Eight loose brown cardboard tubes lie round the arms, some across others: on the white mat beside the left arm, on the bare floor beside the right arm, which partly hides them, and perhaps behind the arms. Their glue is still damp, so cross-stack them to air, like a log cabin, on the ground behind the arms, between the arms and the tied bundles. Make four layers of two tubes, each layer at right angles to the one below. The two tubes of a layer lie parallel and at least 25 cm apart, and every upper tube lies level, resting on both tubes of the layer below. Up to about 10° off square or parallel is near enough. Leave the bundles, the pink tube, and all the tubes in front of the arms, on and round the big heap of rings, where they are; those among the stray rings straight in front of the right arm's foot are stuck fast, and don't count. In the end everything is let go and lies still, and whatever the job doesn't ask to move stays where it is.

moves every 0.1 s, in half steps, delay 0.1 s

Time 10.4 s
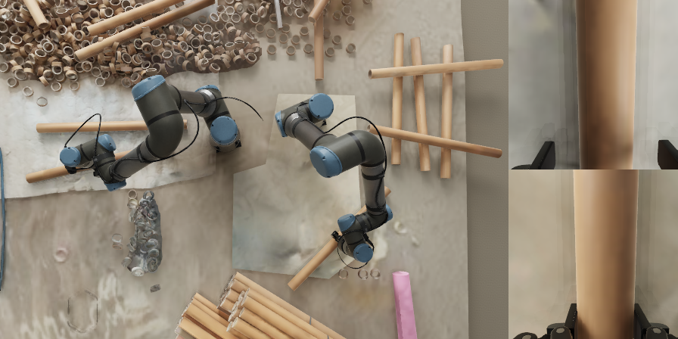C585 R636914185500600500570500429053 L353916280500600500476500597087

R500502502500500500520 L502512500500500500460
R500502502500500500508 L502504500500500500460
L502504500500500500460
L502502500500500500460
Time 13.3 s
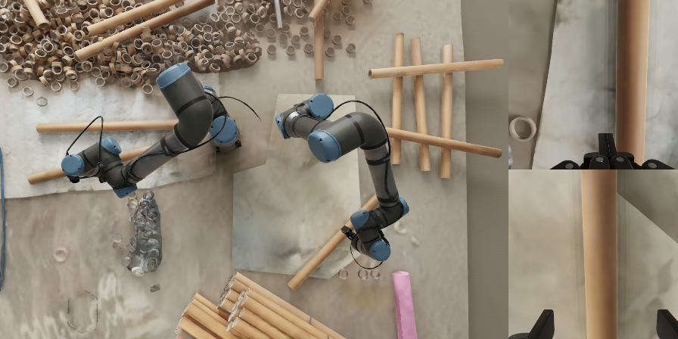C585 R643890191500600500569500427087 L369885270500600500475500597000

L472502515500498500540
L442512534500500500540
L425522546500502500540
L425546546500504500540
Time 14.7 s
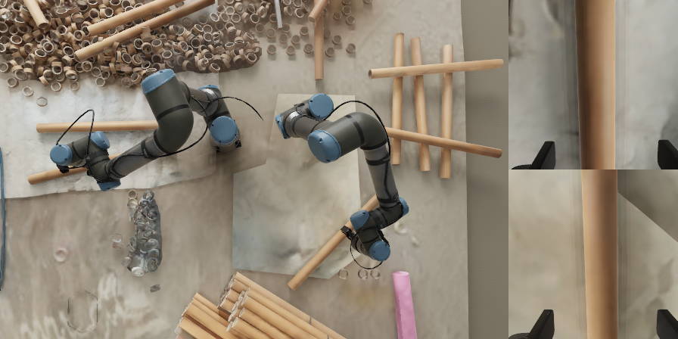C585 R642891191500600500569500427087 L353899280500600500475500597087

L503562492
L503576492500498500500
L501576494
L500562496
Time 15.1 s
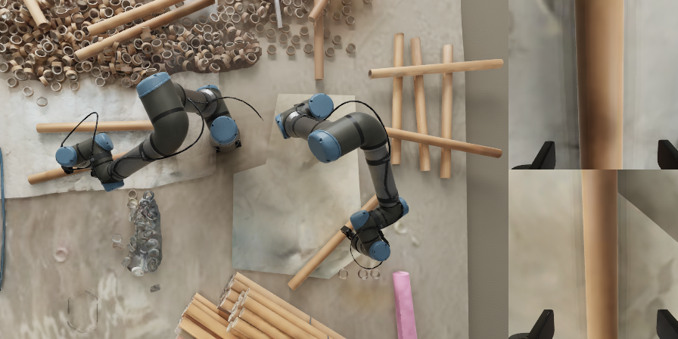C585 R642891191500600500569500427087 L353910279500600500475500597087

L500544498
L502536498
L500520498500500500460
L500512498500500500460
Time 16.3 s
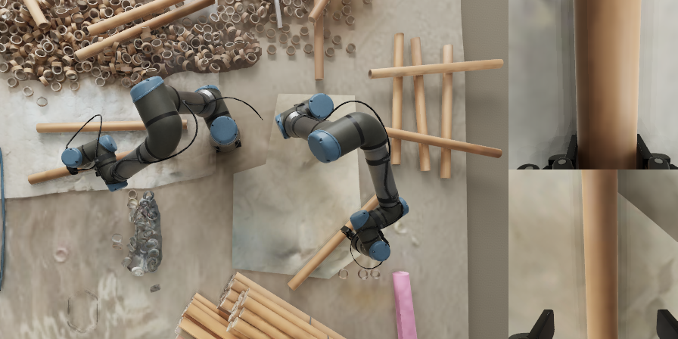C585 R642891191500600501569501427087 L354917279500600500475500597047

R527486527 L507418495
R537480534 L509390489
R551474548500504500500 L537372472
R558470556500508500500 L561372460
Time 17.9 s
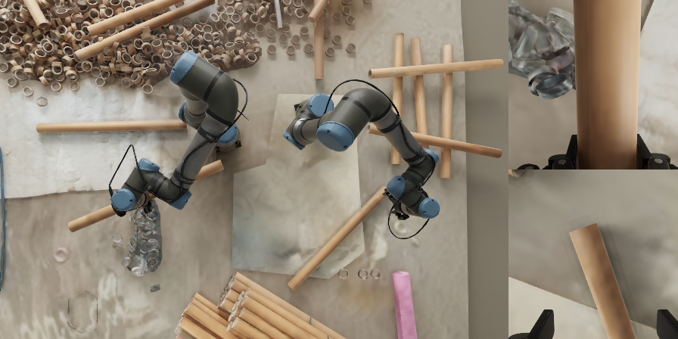C585 R688882236499600500540500408087 L421873238500600501458499591047

R576498576500526500500 L640498432500482500490
R579498575500526498500 L642500435500482500490
R578496577500524498500 L645500441498482500490
R579498575500524498500 L647502443498484500490
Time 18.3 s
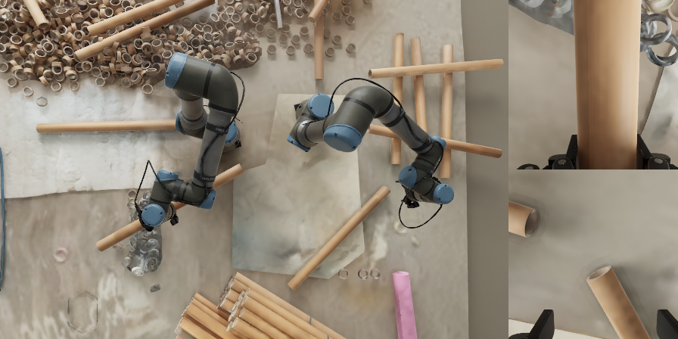C585 R704881251500600500523500403087 L450873225500600500447500585047

R578498577500524500500 L648502451498484500490
R577500574500526500500 L650504454500484500490
R578498577500524500500 L651508464500484500490
R576498576500524500500 L652512468500486500490
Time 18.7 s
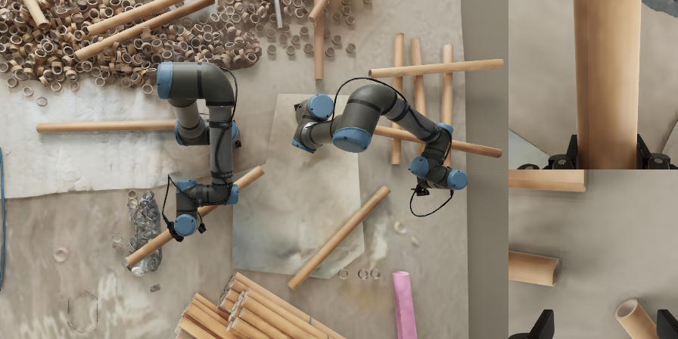C585 R716881262500600500509500400087 L474874218500600500440500580047

R578498579500522500500 L653518476500488500490
R576498576500522500500 L655518478500488500490
R576500576500520500500 L654526486500490500490
R574500578500518500500 L652530490500490500490
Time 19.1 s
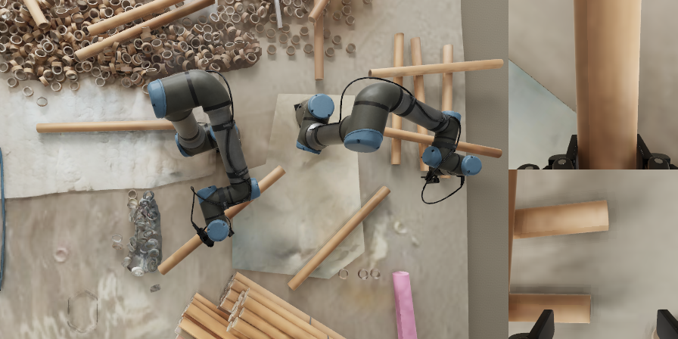C585 R729881276499600500495500400087 L501878214500600500434500575047

R574502580500516500500 L651538496500492500490
R574502580500514500500 L651540500500492500490
R574506578500512498500 L648550504
R572510578500510498500 L644558507500496500490
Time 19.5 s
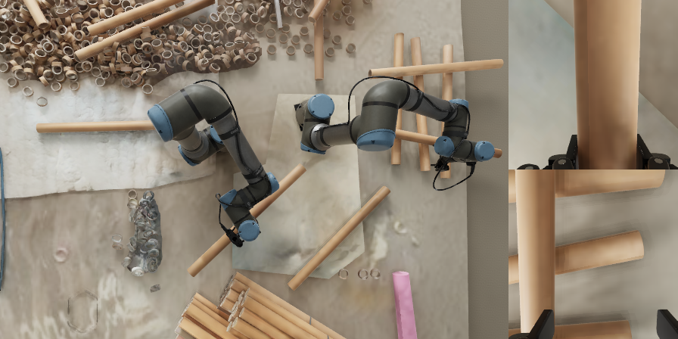C585 R742882290499600500486500401087 L529885214500600500431500572047

R567514571500508498500 L634574508
R561514567 L626586511
R549514553 L595594510
R539514546 L570596507
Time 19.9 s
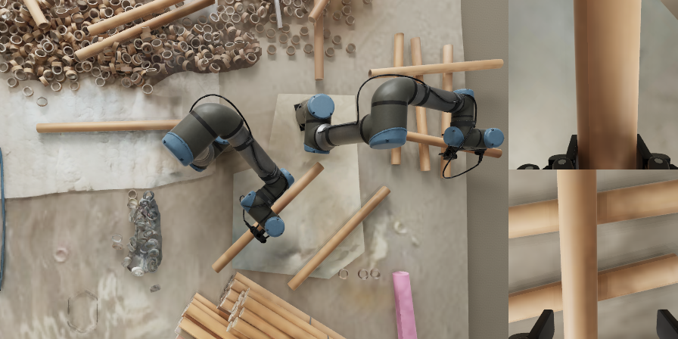C585 R754885303500600500483500402087 L552901215500600500430500572047

R527512531 L536580504
R522510524 L520564502
R513506513 L506532501
R507502509 L502514500
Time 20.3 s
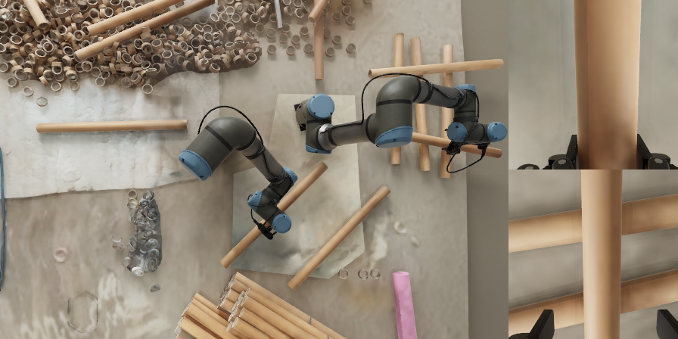C585 R757887306500600500483500402087 L556912216500600501430500572047

R504498502
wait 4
R500514502 L500504500
R498528500 L500510498
R496554500 L500518498
R496568498 L500524498
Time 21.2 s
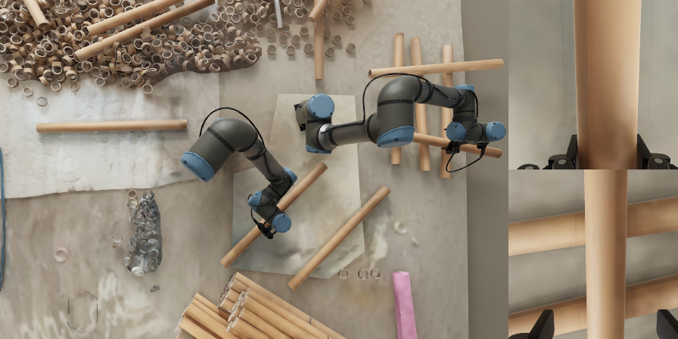C585 R757891306500600500483500402087 L556913216500600500430500572047

R496568498 L500522500
R496558498 L500518500
R498540500 L498510500500498500528
R498532500 L498508500500498500528
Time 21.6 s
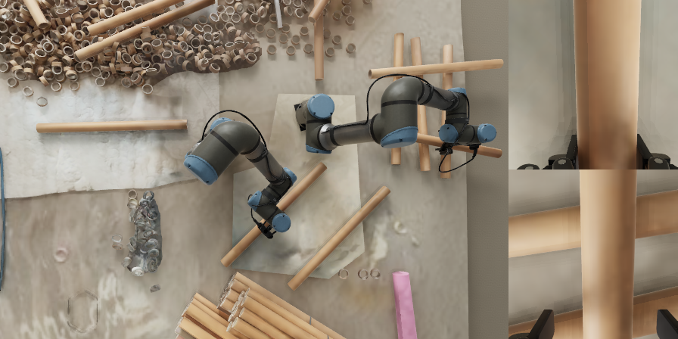C585 R757902306500600500483500402087 L556916216500600500430500571047

R500518500500502502460 L498504500500498500528
R498512500500502502460 L500504500500500502521
R500504500500500500460 L498502502500500502508
R500502500500500500460
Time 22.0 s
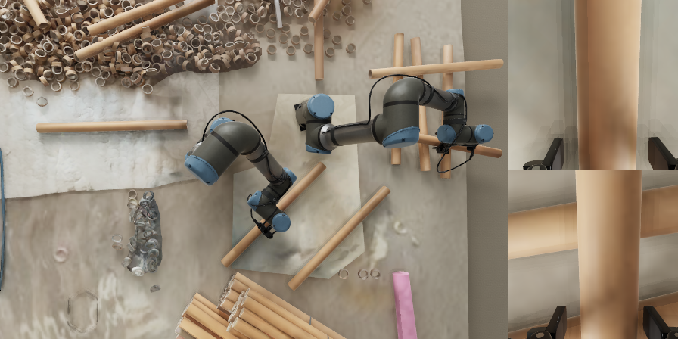C585 R757904306499600500482500402052 L556916216500600500430500571074

R500500500500500500460
R500500500500500500460
R500500500500500500460
R500500500500500500460
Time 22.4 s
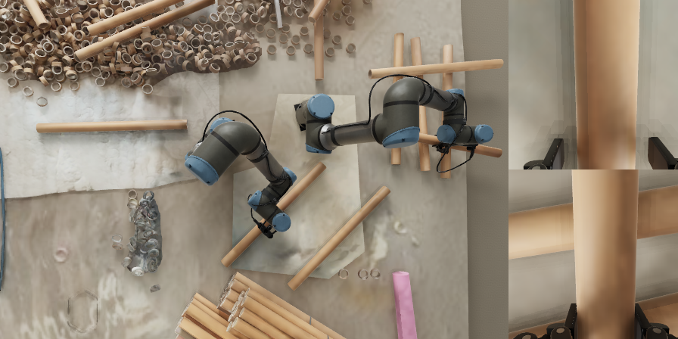C585 R757904306500600500482500402046 L556916216500600500430500571074

hold
hold
hold
R500488500 L500480500500500500513
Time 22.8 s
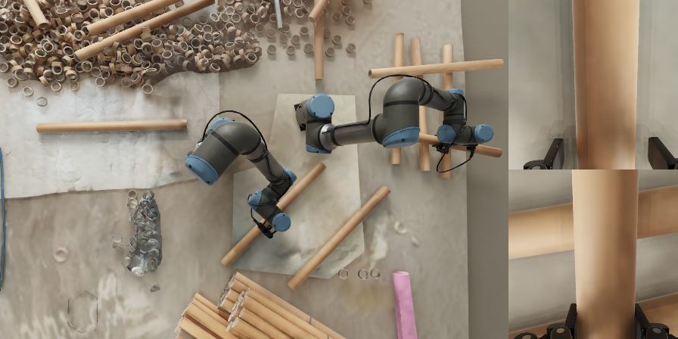C585 R757904306499600500482500402046 L556916216499600500430500571074

R500476498 L500460500500500500513
R498448498 L496416498500500498513
R498430496 L490390499
R482412482 L451378505500502498500
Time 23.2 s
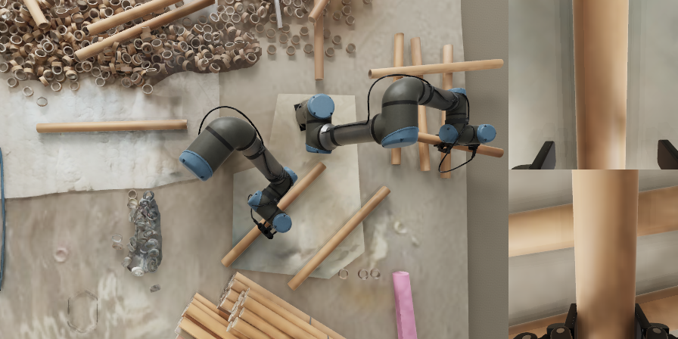C585 R756896306499600500482500402046 L554902216500600501430499571087

R467406468 L414388511
R443414448500504498490 L377414519498506500500
R434426437500506498490 L364434528498508500500
R419448425500510498490 L354456535500512500500
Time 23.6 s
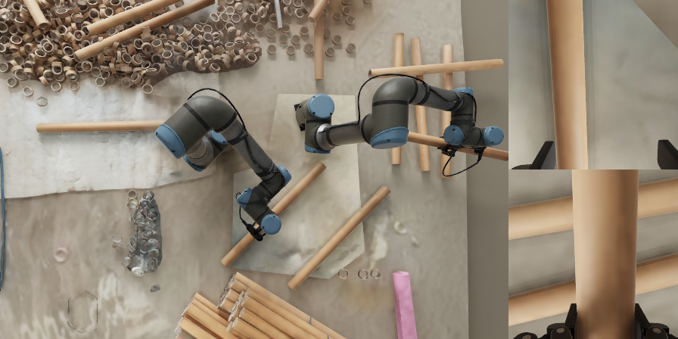C585 R748883298499600500480500402046 L536888219500600500432500573087

R416458423500510500490 L351462539500512500500
R412472420500512500490 L352474545500514500500
R412476420500512500490 L354478549500516500500
R410482420500514500490 L354486553500518500500
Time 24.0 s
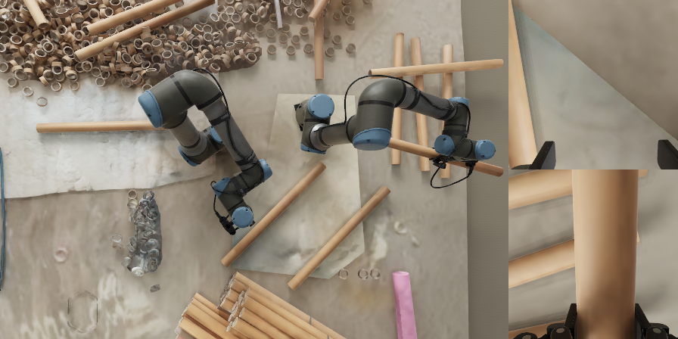C585 R731876282499600500472500404046 L506882228500600500439499579087

R410484420500516500490 L355488557500518500500
R408490422500516500490 L357492563498520500500
R408492422500516500490 L356494565500520500500
R406496424500518500490 L358496569500522500500
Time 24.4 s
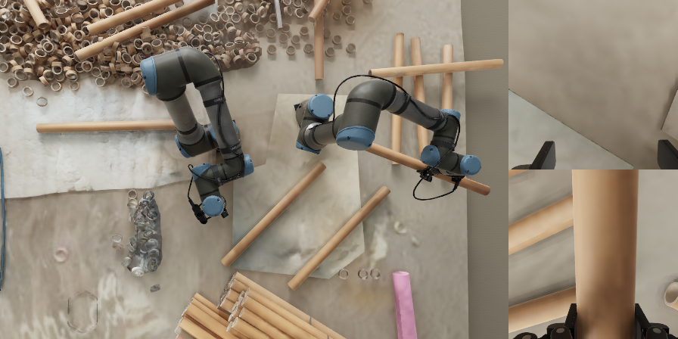C585 R716875270499600501464500407046 L483881238500600500448500586087

R406496424500518498490 L360498572500522500500
R403498425500518498490 L363498576500524500500
R403498427498518498490 L363500578500522500500
R403500429498520500490 L365500580500522500500
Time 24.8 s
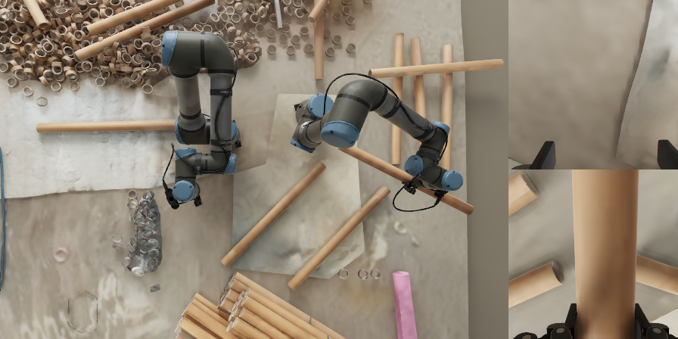C585 R699875256500600501453501412046 L458881252500600501461499592087

R401500431498520500490 L367498580498522500500
R399500431500518500490 L369496583500522500500
R396502435500518500490 L368498585500522500500
R396506439500516500490 L370498589500520500500
